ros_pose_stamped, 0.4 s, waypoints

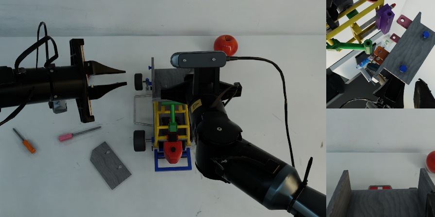R 446 -46 264, 92 2 -40, 3 -100 1, 5. L 417 106 284, 42 -81 -40, 78 10 62, 15. Camera 97 23 684, 53 0 -85, -1 -100 0
right_pose: {position: {x: 0.4460, y: -0.0461, z: 0.2636}, orientation: {x: -0.836, y: -0.014, z: -0.548, w: 0.003}}
right_gripper: {position: 0.0049}
left_pose: {position: {x: 0.4173, y: 0.1061, z: 0.2839}, orientation: {x: 0.665, y: 0.509, z: -0.093, w: 0.538}}
left_gripper: {position: 0.0147}

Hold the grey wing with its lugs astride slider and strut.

right_pose: {position: {x: 0.4462, y: -0.0419, z: 0.2611}, orientation: {x: -0.837, y: -0.016, z: -0.547, w: 0.010}}
right_gripper: {position: 0.0000}
left_pose: {position: {x: 0.4221, y: 0.1060, z: 0.2822}, orientation: {x: 0.658, y: 0.515, z: -0.094, w: 0.541}}
left_gripper: {position: 0.0146}
